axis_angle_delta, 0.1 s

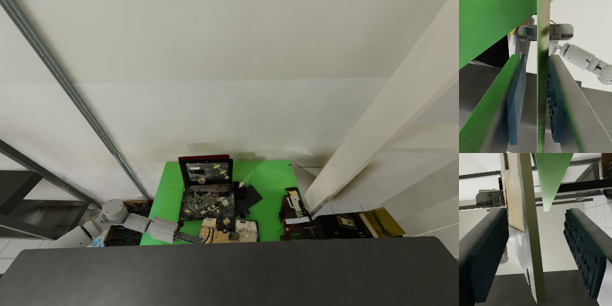R 152 -107 4, 36 93 3, -9 7 -99, 37. L 214 133 79, -22 -93 -29, -2 -29 96, 13. Base. Camera 60 0 772, 66 -1 -75, -3 -100 -1

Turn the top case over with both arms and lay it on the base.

right position: 0.4 0.2 0.2; rotation: 0.29 -0.50 -0.82 1.2; gripper: 0.0
left position: 0.0 0.0 -0.1; rotation: 0.93 0.16 0.34 0.2; gripper: 0.0
